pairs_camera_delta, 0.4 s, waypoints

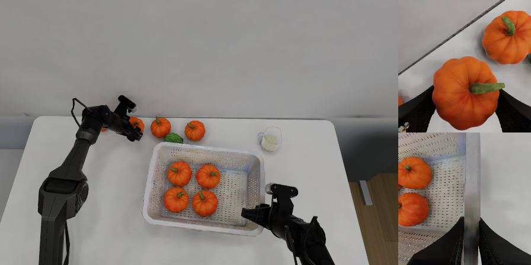R 171 214 830, -22 -1 98, 95 24 22, 14. L -245 -10 1103, 28 19 94, 79 51 -34, 71. Camera 1002, 2 -50 -87

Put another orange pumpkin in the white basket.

R: position x=+0 y=+0 z=+0 grip=-14 | L: position x=+41 y=-44 z=-135 rotation rx=+6.5 ry=+9.4 rz=+3.3 grip=-41
